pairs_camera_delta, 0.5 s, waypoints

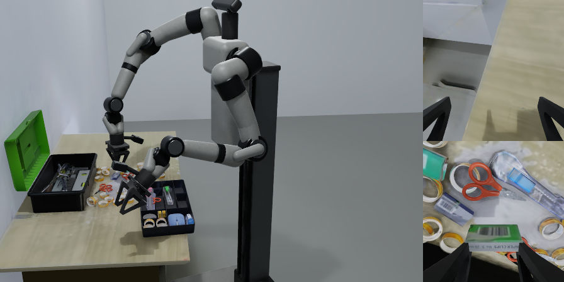R -380 94 1936, 0 95 32, 55 27 -79, 44. L -277 200 1450, -64 75 -13, -36 -15 92, 89. Base. Camera 836, 0 -94 -34

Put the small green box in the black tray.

R: position x=-4 y=-15 z=-3 rotation rx=+0.3 ry=-0.1 rz=+0.5 grip=-44 | L: position x=+0 y=+0 z=+0 rotation rx=+0.0 ry=+0.1 rz=-0.1 | base forward=+0 left=+0 turn_left=+0.0
